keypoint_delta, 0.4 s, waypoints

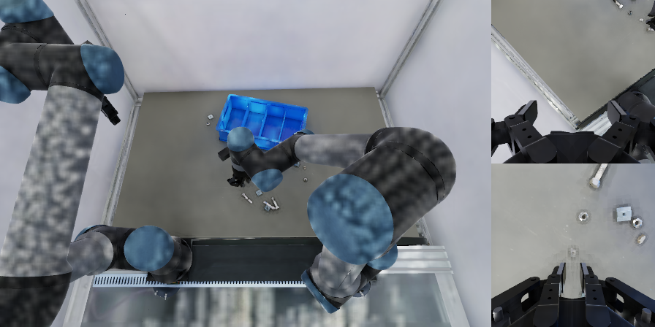R -37 917 426, 0 100 0, 79 0 62, 19. L -396 552 465, 2 100 1, 77 -1 -64, 85. Camera 967, -3 88 48, 100 4 0

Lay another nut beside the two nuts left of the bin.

R492511511499500501499500502 L500500500
